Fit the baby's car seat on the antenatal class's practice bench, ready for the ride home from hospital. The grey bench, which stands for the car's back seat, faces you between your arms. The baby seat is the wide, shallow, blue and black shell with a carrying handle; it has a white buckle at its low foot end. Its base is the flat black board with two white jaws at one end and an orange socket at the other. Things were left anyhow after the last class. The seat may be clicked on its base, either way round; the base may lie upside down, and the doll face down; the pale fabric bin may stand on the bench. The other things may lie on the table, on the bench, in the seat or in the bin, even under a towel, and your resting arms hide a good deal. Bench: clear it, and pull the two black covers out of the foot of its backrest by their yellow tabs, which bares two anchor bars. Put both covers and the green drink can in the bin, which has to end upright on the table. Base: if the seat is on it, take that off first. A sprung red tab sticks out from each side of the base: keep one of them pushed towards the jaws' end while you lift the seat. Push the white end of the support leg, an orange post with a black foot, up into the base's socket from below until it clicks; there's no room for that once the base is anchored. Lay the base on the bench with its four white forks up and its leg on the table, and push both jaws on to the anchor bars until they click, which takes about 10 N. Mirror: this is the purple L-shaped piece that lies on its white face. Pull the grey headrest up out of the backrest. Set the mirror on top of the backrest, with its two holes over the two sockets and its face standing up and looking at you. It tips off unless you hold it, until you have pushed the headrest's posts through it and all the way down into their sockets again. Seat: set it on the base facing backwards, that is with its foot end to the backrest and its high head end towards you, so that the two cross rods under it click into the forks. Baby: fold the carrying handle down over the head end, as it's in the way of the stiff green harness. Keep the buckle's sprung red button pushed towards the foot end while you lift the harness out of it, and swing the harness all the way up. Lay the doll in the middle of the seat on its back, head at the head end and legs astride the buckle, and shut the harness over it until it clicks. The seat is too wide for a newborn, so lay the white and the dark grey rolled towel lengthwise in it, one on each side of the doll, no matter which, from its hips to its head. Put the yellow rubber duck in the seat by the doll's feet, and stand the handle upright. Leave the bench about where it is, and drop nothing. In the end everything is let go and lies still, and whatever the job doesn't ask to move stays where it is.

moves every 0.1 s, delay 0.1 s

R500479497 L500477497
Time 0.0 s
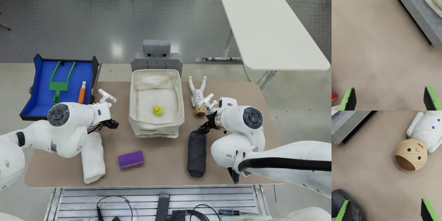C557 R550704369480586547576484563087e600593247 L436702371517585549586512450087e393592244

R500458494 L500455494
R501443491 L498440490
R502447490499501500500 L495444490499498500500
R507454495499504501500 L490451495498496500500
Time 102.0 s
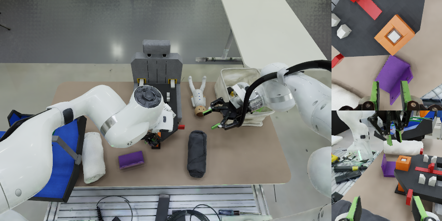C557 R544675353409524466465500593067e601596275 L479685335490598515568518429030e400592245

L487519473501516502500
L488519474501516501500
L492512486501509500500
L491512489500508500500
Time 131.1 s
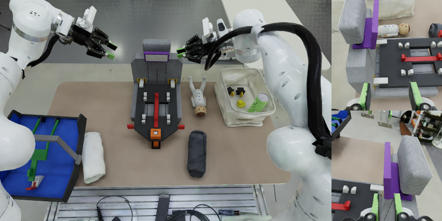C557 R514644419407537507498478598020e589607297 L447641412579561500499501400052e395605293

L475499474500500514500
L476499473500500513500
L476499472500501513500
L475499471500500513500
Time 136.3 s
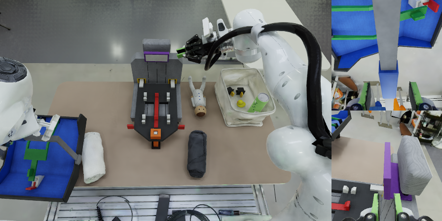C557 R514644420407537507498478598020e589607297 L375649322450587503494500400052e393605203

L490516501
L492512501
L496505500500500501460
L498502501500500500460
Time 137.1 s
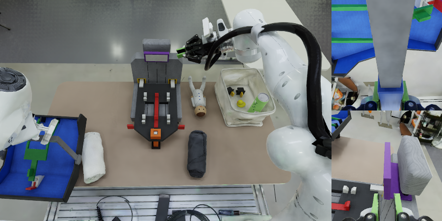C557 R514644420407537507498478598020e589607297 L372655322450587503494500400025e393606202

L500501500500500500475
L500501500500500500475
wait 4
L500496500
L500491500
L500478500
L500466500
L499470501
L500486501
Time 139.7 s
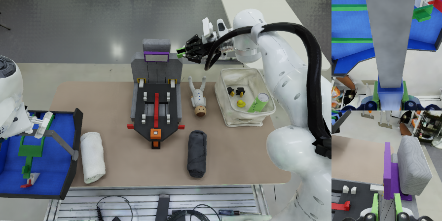C557 R514644420407537507498478598020e589607297 L371645323450587501499501400025e394604206

L506477516499482500490
L511477516500481500490
L514477515500481500490
L520480515500480500490
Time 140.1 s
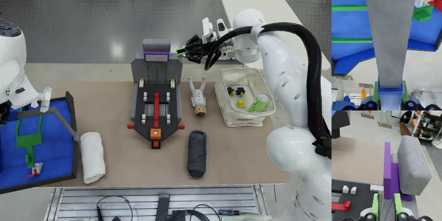C557 R514644420407537507498478598020e589607297 L373636329451586488525501403025e399597222

L522481514499480499490
L524484514499481499490
L525484512499480499490
L527486511500480500490
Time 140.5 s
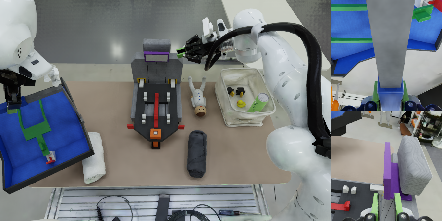C557 R514644420407537507498478598020e589607297 L382629335457587474552500415025e401593240

L529488511500480500490
L529489510500481500490
L529489509499480499490
L530490509499480499490
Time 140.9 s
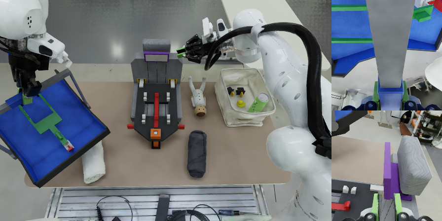C557 R514644420407537507498478598020e589607297 L393625340466587464574501433025e400593257

L530491509499480499490
L532492508499480500490
L532492508500481500490
L532493507500481500490
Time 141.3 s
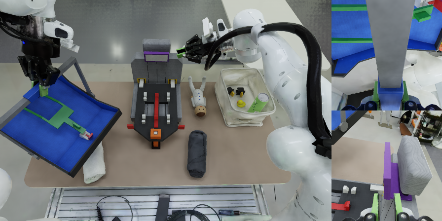C557 R514644420407537507498478598020e589607297 L405622345478587455590500457025e399596272

L532494507500480499490
L533494506499480499490
L533494507499480499490
L533494506499480500490
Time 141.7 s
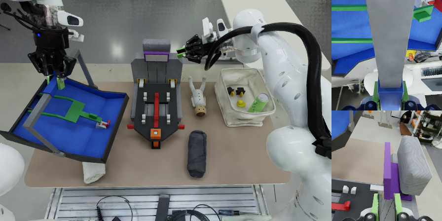C557 R514644420407537507498478598020e589607297 L417620349492587451599500485025e398600284

L533494505499480500490
L533494505499481500490
L534494506499481499490
L534494506500480499490
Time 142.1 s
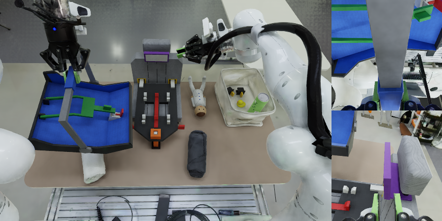C557 R514644420407537507498478598020e589607297 L430619352506587451599501513025e399604291

L533494506500480499490
L533494504499480499490
L534495504499480499490
L534496505499480499490
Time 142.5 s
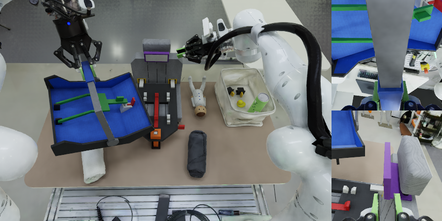C557 R514644420407537507498478598020e589607297 L442617356520587455591500541025e400605292

L534496505500480500490
L534496504499480500490
L534497505500480499490
L534498505499480499490
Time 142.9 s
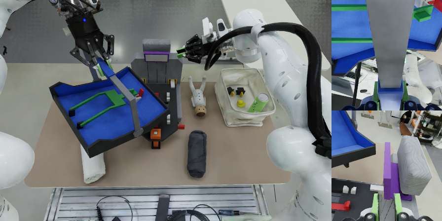C557 R514644420407537507498478598020e589607297 L455615360532587463576501565025e401602288

L533499505499480499490
L534499504499480499490
L534499505500480499490
L533499505500480499490
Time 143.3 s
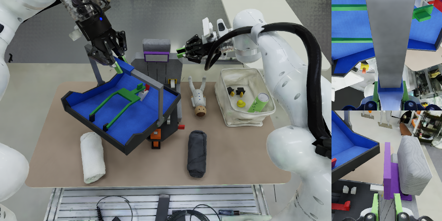C557 R514644420407537507498478598020e589607297 L468615364541587473554501584025e402599281

L533500505500480499490
L533501506500479498490
L533502506500479499490
L532503505499480499490
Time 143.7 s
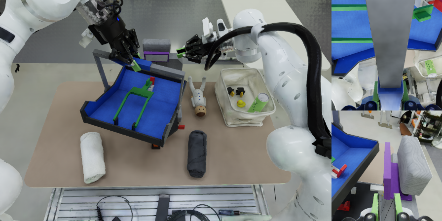C557 R514644420407537507498478598020e589607297 L481615368547587487527500596025e403597275

L532504507499480499490
L525506513500484499490
L517506516501490499490
L510505516500493499490
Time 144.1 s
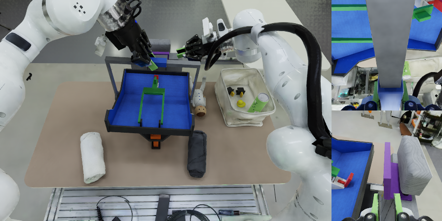C557 R514644420407537507498478598020e589607297 L492618372549587499504500600025e405596272

L506503514499496499490
L505501510
L503500508
L502501507
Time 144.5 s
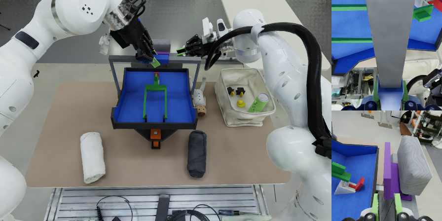C557 R514644420407537507498478598020e589607297 L493620378549587501500500600025e406598276

L502501505
L502500505
L503500506
L503501506
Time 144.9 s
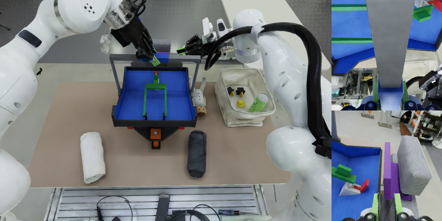C557 R514644420407537507498478598020e589607297 L493621381549587501499500600025e406599279

L503500503
L502498500
L502497498
L502498498
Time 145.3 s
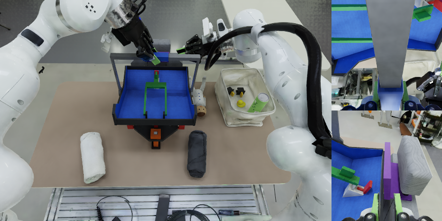C557 R514644420407537507498478598020e589607297 L493621383549587500500500600025e407600281

L502499498
L502499499
L502498499
hold
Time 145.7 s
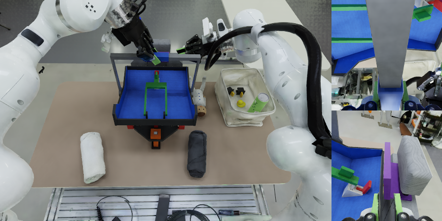C557 R514644420407537507498478598020e589607297 L493621383550587500499500600025e407600281

hold
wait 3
L500501500
hold
L499507500
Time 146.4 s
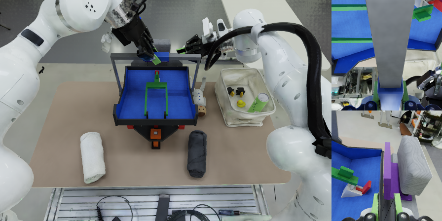C557 R514644420407537507498478598020e589607297 L493621382550587500499500600025e407599280

L499511500
L500515500
L500514500
L499513500
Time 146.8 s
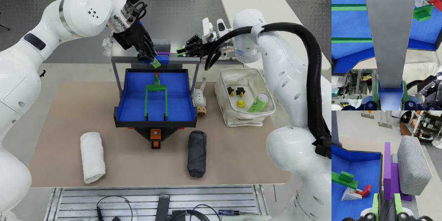C557 R514644420407537507498478598020e589607297 L494625382550587500499501600025e406599279

L499513501
L499509501
L499504500
L499504500
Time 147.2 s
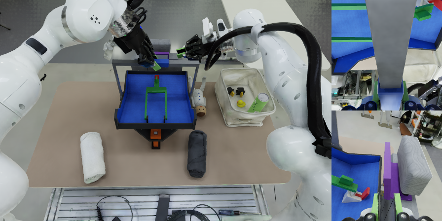C557 R514644420407537507498478598020e589607297 L493628382550586501499500600025e406598278

L500504500
L500504500
L500497501
L500490501
L500490501
L500491500
L500492499
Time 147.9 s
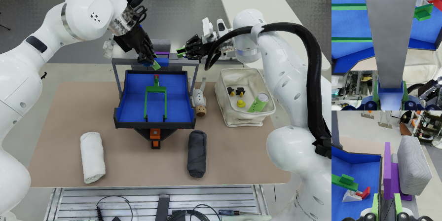C557 R514644420407537507498478598020e589607297 L493628383550587500499501600025e406599279

L500492499
L500492499
L500492499
L500494498
L500497498
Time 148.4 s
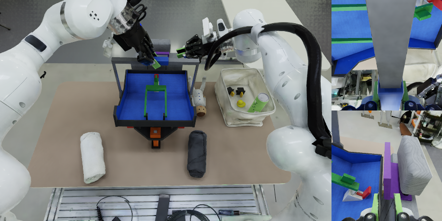C557 R514644420407537507498478598020e589607297 L493626383550587501499500600025e406599279

L501499498
L501498498
L501498499
hold
hold
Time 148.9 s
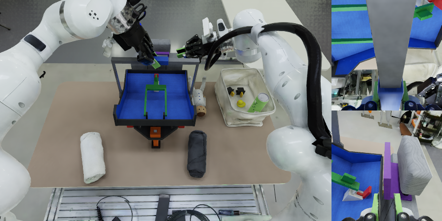C557 R514644420407537507498478598020e589607297 L493626383550587501499500600025e406599279

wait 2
L501504500
L500508500
L500507500500501500520
L498505502500500500520
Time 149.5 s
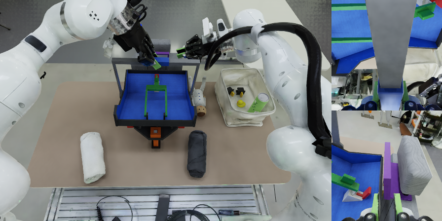C557 R514644420407537507498478598020e589607297 L494626382550586500499501600025e406598278

L498503503500500500520
L495509504500500502513
L494519491501501503500
L492521478504501504500
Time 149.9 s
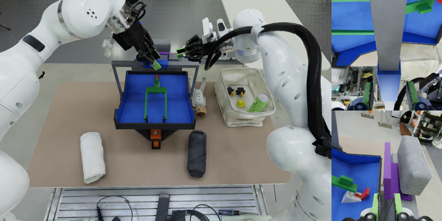C557 R514644420407537507498478598020e589607297 L494625381551586500500501600045e406598276

L493516467507500505500
L495511464508499505500
L496515468507499505500
L496518470507499505500
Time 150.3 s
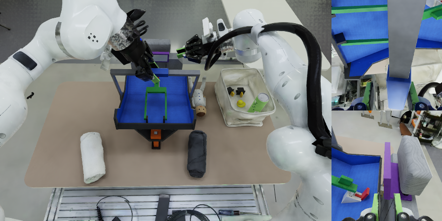C557 R514644420407537507498478598020e589607297 L493628368547588507500492600045e403593260

L495521470507499505500
L495522470507499505500
L495524471508499505500
L495524472508499506500
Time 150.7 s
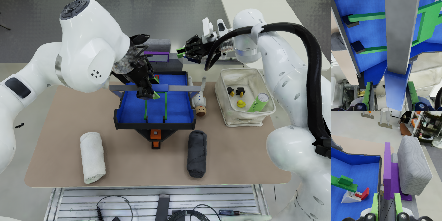C557 R514644420407537507498478598020e589607297 L493633355541590516500482598045e401592244

L495526473508499505500
L495527475507499505500
L495530477507498505500
L495531478508498505500
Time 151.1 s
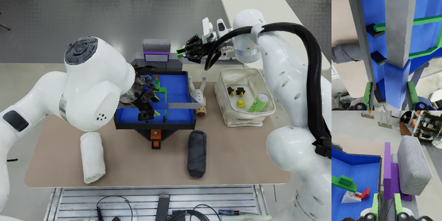C557 R514644420407537507498478598020e589607297 L493641343535590526500472596045e398594229

L495532480508498504500
L495534481508498504500
L495536485508499505500
L496535488507499505500
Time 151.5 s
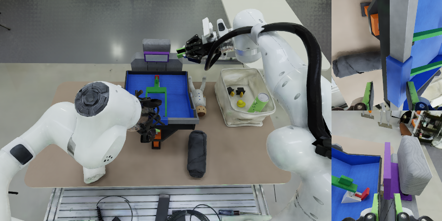C557 R514644420407537507498478598020e589607297 L493653334530588537499462592045e397598218

L495523493504499503500
L495519496504499503500
L495519498504499503500
L496524496504499503500
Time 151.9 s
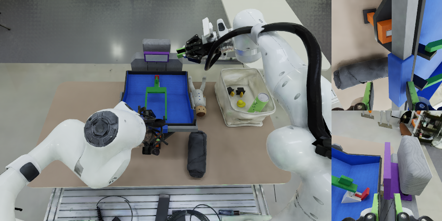C557 R514644420407537507498478598020e589607297 L493661331526587542500456590045e397600213

L495517499503499502500
L495512500503499502500
L495512501502500502500
L496514500502500502500
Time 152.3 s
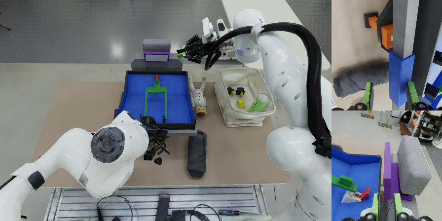C557 R514644420407537507498478598020e589607297 L493666329524586546499453588045e398601211

L495512500
L496511500502500502500
L495511500503500502500
L495512500503499502500
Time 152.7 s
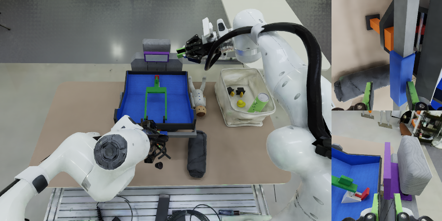C557 R514644420407537507498478598020e589607297 L493669329523585548500451587045e399602210

L495509501
L495505502
L495503503
L495504502
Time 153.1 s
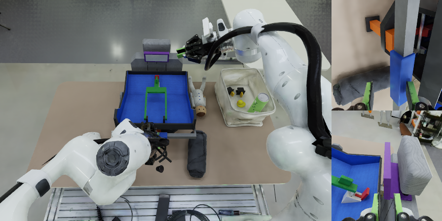C557 R514644420407537507498478598020e589607297 L493671328522584549499450586045e399602209

L495504501
L495504501
L497503501
L498502501
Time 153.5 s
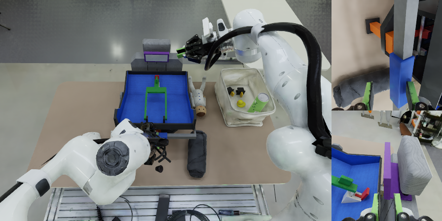C557 R514644420407537507498478598020e589607297 L492671329521584550499449586045e399602209

hold
hold
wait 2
L497487492
L494475485
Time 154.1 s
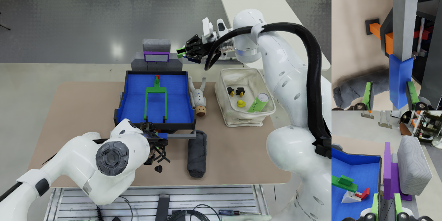C557 R514644420407537507498478598020e589607297 L492671329521584550500449586045e399603208

L491466479
L494481487
L495482493499502501500
L494476493500503502500
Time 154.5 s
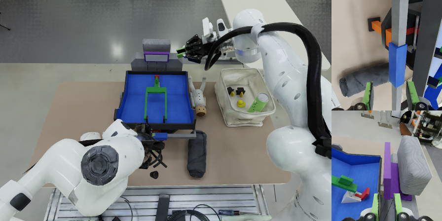C557 R514644420407537507498478598020e589607297 L489661323521584550500449586045e394607202

L493468489500502502500
L495476503501507507500
L498485524502512511500
L501488538502514512500
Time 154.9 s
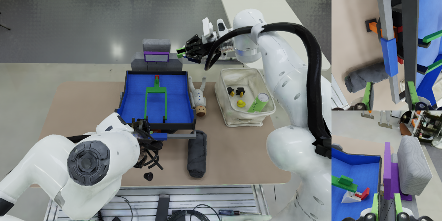C557 R514644420407537507498478598020e589607297 L487651322519585550512448584045e392607201

L503488535503514512500
L503490530504514512494
L502492532504514513494
L503495535503514513493
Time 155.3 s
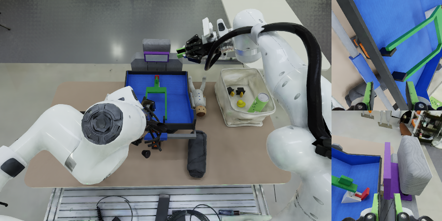C557 R514644420407537507498478598020e589607297 L487647336515585550539448576041e397600214

L505495535503514512500
R508500489498502499500 L504495534503514512485
R515500478496504498500 L503495534503514512487
R519500468496505498495 L504498534503513512488
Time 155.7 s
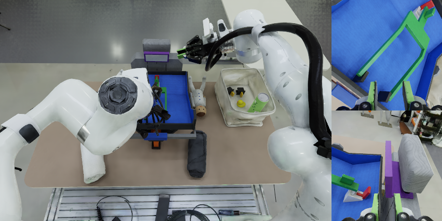C557 R516644418408538507500480598020e590606294 L488645351510585551563455563031e401595227

R515502468496504498495 L505498534503513512500
R504513472495504498482 L505499534503514512500
R497518476495505497485 L505500535503514512500
R488523484496505497488 L505502535503514512500
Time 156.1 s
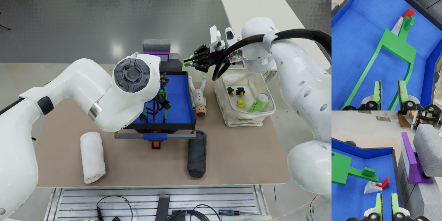C557 R521647406409541510505487599008e593599283 L489645365505584554582465546024e404593240

R483524491496505497500 L506502534504514512500
R480526500495504498500 L506503534504514511500
R480525504495504498500 L505505534504513511500
R488513504497503500500 L503503521502508507500
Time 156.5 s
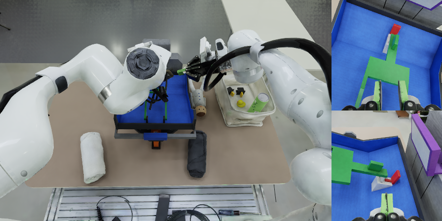C557 R514657403412546513511493599000e592598280 L490647378502582557594479526024e406593253

R490511504498503500500 L503504517501507506500
R490511504498503500500 L502503516502508507500
R487516504498502498500 L503507520502508507500
R491510503 L503505514501505504500
